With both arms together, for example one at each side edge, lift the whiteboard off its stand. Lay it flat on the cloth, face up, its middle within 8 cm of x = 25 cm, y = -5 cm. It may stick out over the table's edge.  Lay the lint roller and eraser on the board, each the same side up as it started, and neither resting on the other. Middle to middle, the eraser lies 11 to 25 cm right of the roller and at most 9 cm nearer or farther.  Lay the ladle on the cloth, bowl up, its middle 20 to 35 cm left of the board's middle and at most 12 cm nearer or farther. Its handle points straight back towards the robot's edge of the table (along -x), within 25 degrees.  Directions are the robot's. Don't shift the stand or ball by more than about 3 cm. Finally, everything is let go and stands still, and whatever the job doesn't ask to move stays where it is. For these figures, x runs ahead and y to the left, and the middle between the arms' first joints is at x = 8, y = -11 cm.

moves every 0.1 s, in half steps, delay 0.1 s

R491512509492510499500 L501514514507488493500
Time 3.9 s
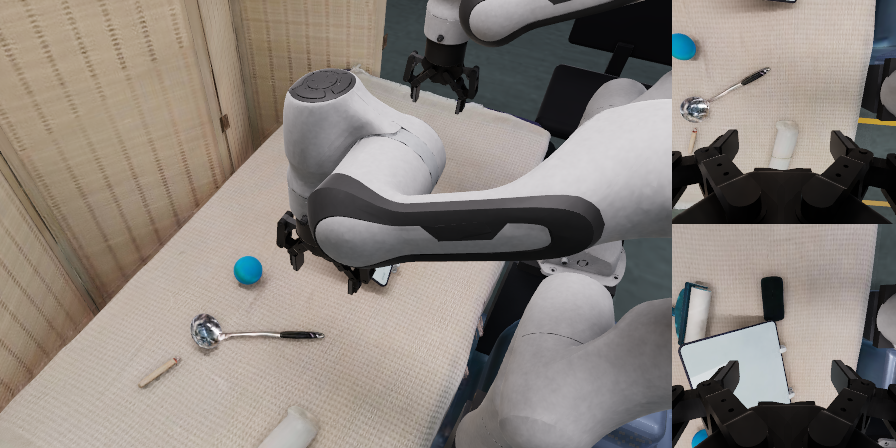C549 R550661474502600498589498455085e653572423 L495657363499600498589499454085e600573311

R482526518482518500500 L501528530513474487500
R472536529476522498495 L497538538517470482495
R472534529478522500495 L496536541515470483495
R474528522478522500495 L497530538517470484494
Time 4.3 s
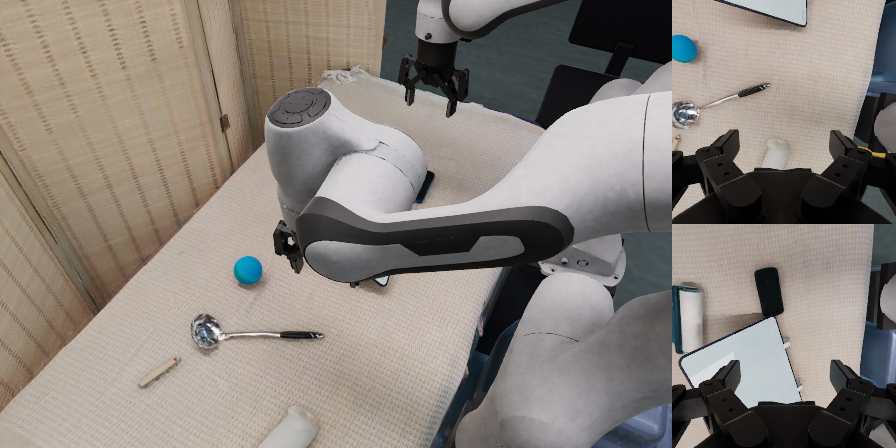C549 R546666478501599486582491444082e645568429 L495663369509599507595494470082e594570313

R474528520478522500500 L497530538517470484500
R474532524478522498500 L499534538517470484500
R472534525478522498500 L499536538515470485500
R472532525478522500495 L500534540515470485500
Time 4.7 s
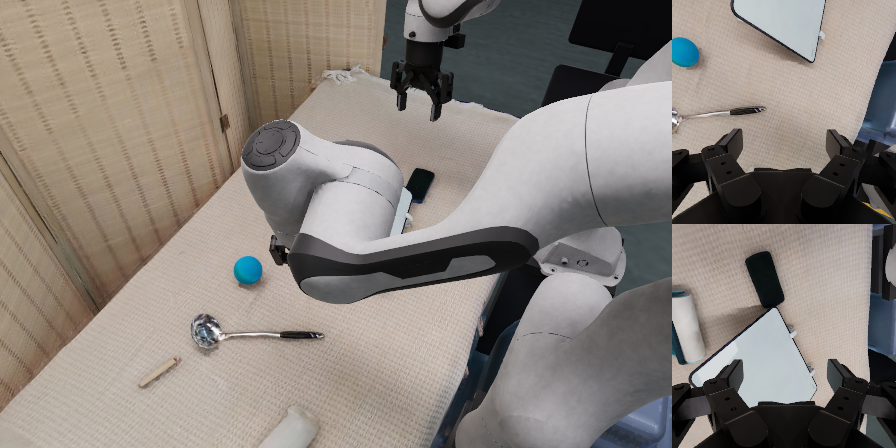C549 R542673482499595470572480433078e633566437 L495669377517596522598484492078e587568316

R472532525478522500495 L499534538517470484500
R474530524478522500495 L497534538517470484493
R476530522476522498500 L497534538517470484493
R476528522476522500500 L500534540517470484493
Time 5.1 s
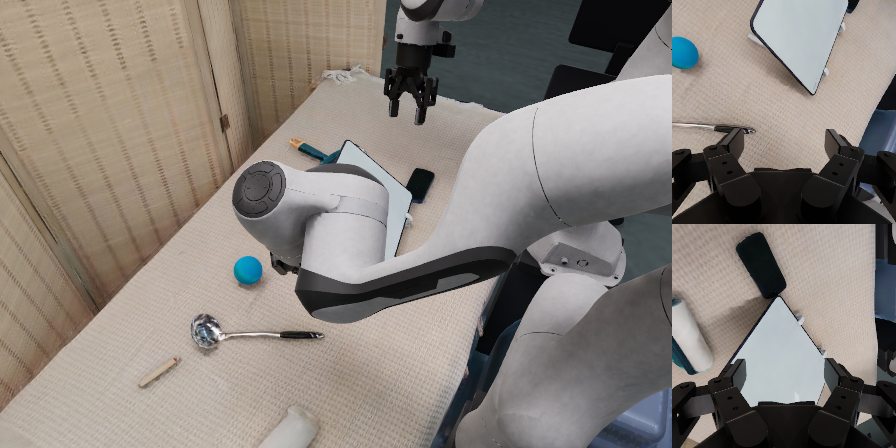C549 R536680487492588454557466425071e619566446 L495677385522589539595471514071e579566319

R474530524478522500500 L497534538517470484500
R474532522478522500495 L499534536515470485500
R474530522476520498495 L497532538515470485500
R474530524476520500495 L498534540517470484500
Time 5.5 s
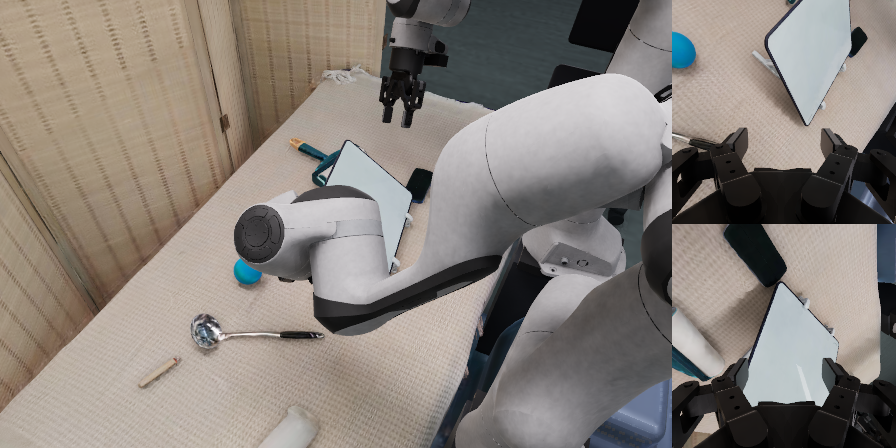C549 R531687491484579441544453424066e608568454 L495684393522582554585457530068e572565322

R476528524480520500500 L497534536515472487500
R485518513488514499500 L498522522509484493500
R489512509490510499500 L498514518507486493493
R487510509490510499500 L498514518509484491493
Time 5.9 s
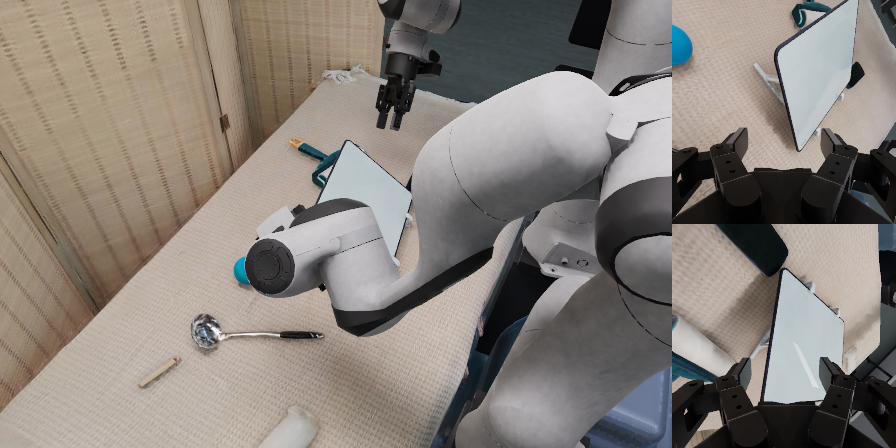C549 R528691494478573436536445425064e600571461 L495689398520576562577449538068e566565325

R489516513488510501500 L498522518509484491495
R491516513490508501500 L498518518506488495500
R493506507494506501500 L497506510504494498500
R494504505496504500500 L499506508504494498500
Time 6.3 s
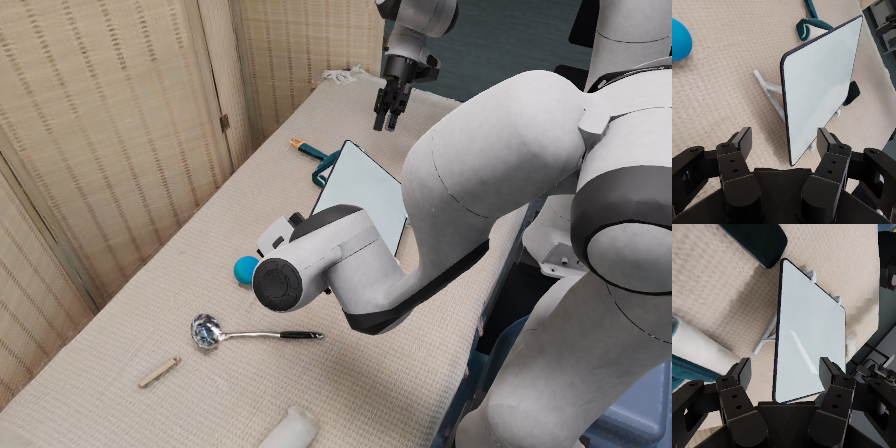C549 R526694496473569432531440427064e597574464 L495692401517571568570443542061e563565328

R494506505496504498500 L497510508504492496500
R495510507494506499500 L499512512504490496500
R493510509494506501500 L499512512504490496500
R495506507496504500500 L497508510504494498500
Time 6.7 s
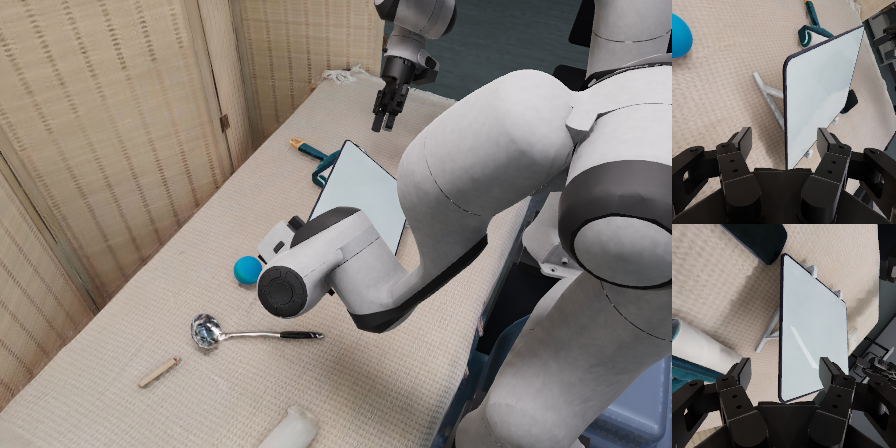C549 R524695497471566431528437428064e595575465 L495693404515569571565439545061e561565329

R498504504 L498506504
hold
hold
hold
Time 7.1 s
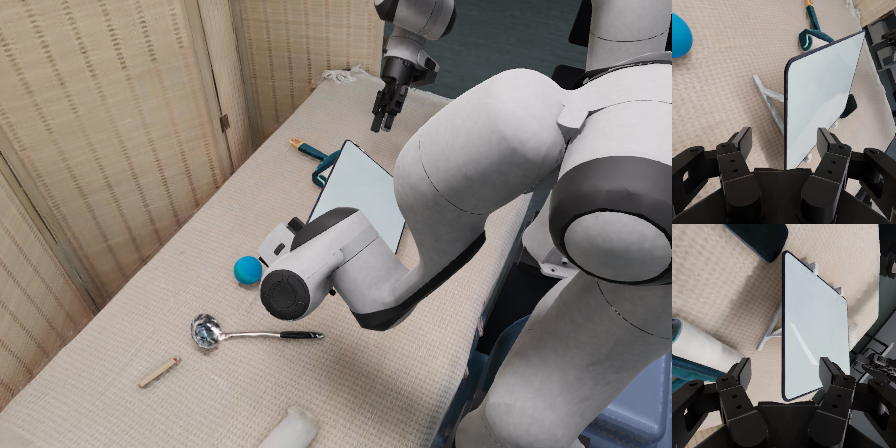C549 R524695498470566431528437428064e594576466 L495694404515568572564438545061e559566330

hold
R495512486498500500493 L506512518
R490524473498500500493 L511524533
R484536459500500500489 L512538547500498502489
R482540459502502502494 L508540547500498502489
R483532463500502502490 L506534540500498502485
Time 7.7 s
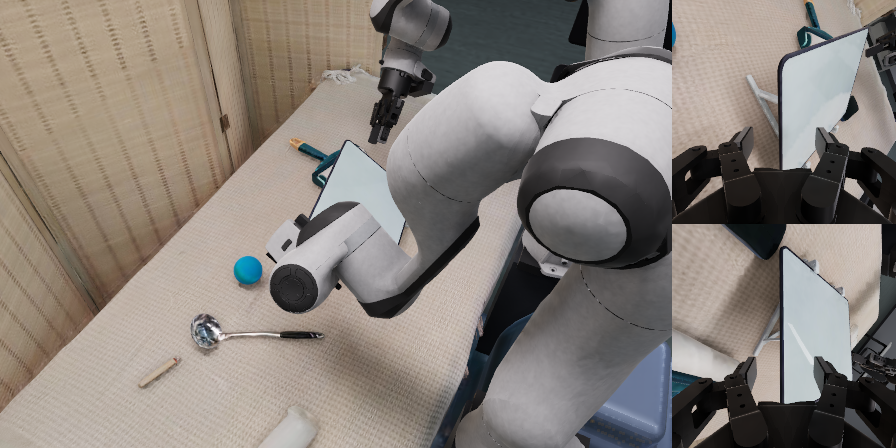C549 R522701491471565430528436429052e592576466 L497699411514568572564438545055e556566335

R487530471500500500493 L503532532500500500494
R490522479502500500460 L500522524500500500460
R490518483502500500460 L502518518500500500460
R497508492500500502460 L499508510500498502460
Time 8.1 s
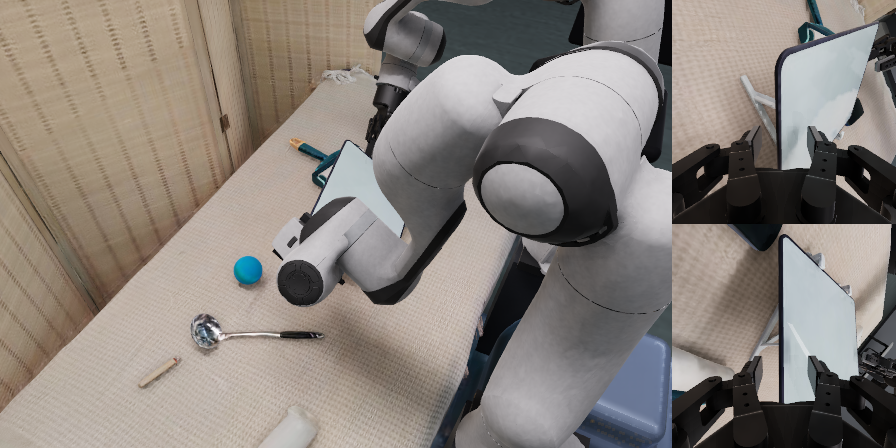C549 R519706486471565430528436428039e589577466 L498705417515567572564438545041e550568341

R500502500500500502466 L500504502498500502463
R500500504500502500476 L500502500498500500472
R500500500500502500485 L498506496498498500479
R488486505500500500485 L486492499498498500479
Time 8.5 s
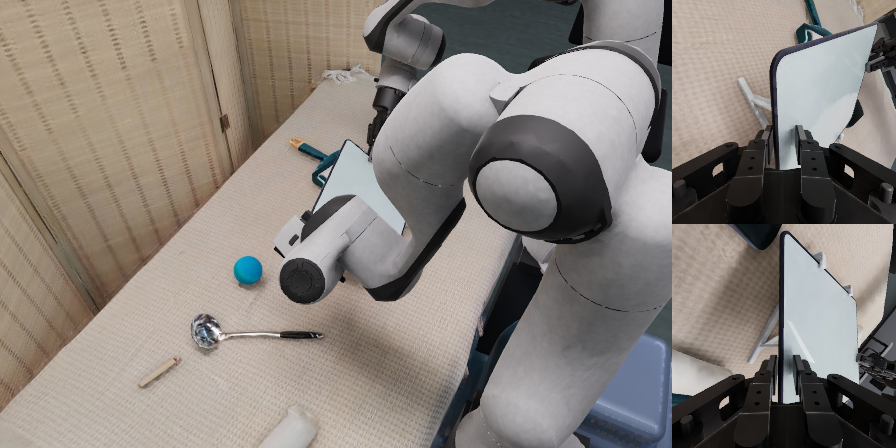C549 R519707485470565430528436429015e589578465 L499705418514567573564438545021e550569342

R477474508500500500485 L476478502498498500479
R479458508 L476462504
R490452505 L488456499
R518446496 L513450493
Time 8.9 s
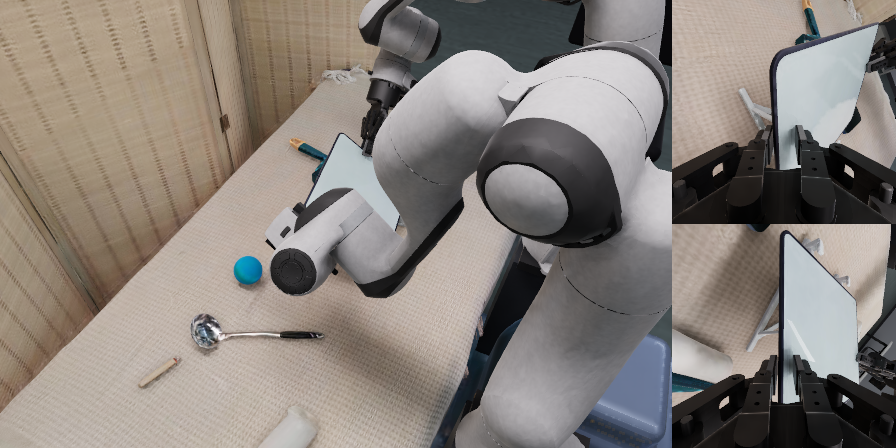C549 R515701486470565430528436429015e591577464 L495700420513567573564438545021e552568340

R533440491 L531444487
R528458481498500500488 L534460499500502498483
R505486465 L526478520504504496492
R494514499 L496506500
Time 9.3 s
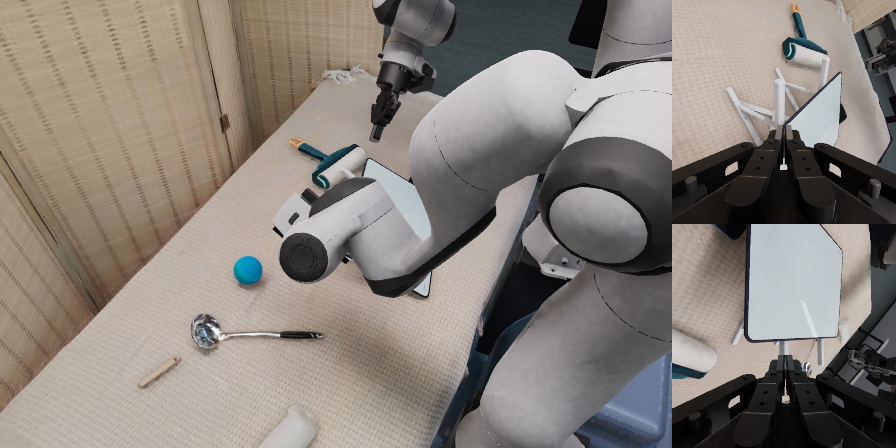C549 R520692485470565431528436428001e598572460 L499691419513568572564438546002e561565332

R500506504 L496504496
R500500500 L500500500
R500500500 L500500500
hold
